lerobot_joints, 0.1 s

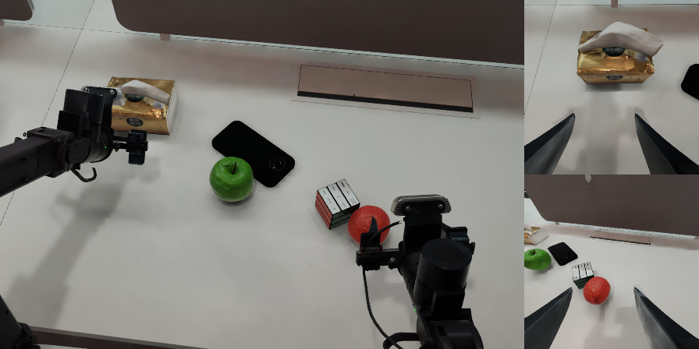R joints 10 34 18 -5 -2 -1, 280 -258 146, 90 16 -40, 18 -98 1, 86. L joints -8 96 58 -11 -5 -5, 433 265 67, 63 0 -78, -1 -100 0, 88. Camera -180 -91 960, 54 6 -84, 12 -99 0
{"right_j1.pos": 9.7, "right_j2.pos": 34.2, "right_j3.pos": 18.3, "right_j4.pos": -4.9, "right_j5.pos": -1.7, "right_j6.pos": -1.4, "right_grip.pos": 98, "left_j1.pos": -7.9, "left_j2.pos": 96.0, "left_j3.pos": 57.9, "left_j4.pos": -11.5, "left_j5.pos": -5.1, "left_j6.pos": -4.5, "left_grip.pos": 100}

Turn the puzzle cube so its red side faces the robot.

{"right_j1.pos": 12.9, "right_j2.pos": 56.0, "right_j3.pos": 36.4, "right_j4.pos": -20.1, "right_j5.pos": -3.4, "right_j6.pos": -3.6, "right_grip.pos": 93, "left_j1.pos": -5.6, "left_j2.pos": 76.1, "left_j3.pos": 41.8, "left_j4.pos": -7.2, "left_j5.pos": -4.3, "left_j6.pos": -2.7, "left_grip.pos": 100}
